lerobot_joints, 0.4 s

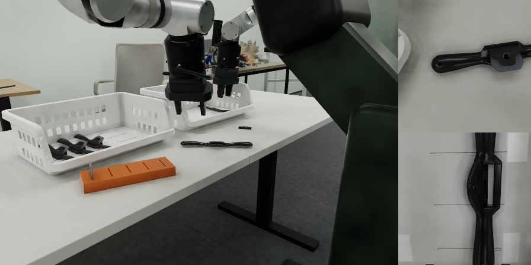R joints -59 -63 68 -78 -72 52 -55, 380 -315 86, 9 2 -100, 0 -100 -2, 37. L joints -24 52 -61 -134 16 69 69, 165 90 127, 20 -32 -93, -84 -54 0, 52. Camera -387 640 307, 66 -69 -30, -73 -69 0
{"right_j1.pos": -58.5, "right_j2.pos": -63.2, "right_j3.pos": 67.7, "right_j4.pos": -78.1, "right_j5.pos": -71.7, "right_j6.pos": 52.4, "right_j7.pos": -54.7, "right_grip.pos": 42, "left_j1.pos": -24.3, "left_j2.pos": 51.5, "left_j3.pos": -61.0, "left_j4.pos": -134.2, "left_j5.pos": 15.7, "left_j6.pos": 68.6, "left_j7.pos": 68.7, "left_grip.pos": 59}

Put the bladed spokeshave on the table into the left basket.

{"right_j1.pos": -59.5, "right_j2.pos": -63.8, "right_j3.pos": 68.7, "right_j4.pos": -76.4, "right_j5.pos": -72.1, "right_j6.pos": 51.6, "right_j7.pos": -56.5, "right_grip.pos": 43, "left_j1.pos": -24.3, "left_j2.pos": 51.5, "left_j3.pos": -61.0, "left_j4.pos": -134.2, "left_j5.pos": 15.7, "left_j6.pos": 68.6, "left_j7.pos": 68.7, "left_grip.pos": 59}
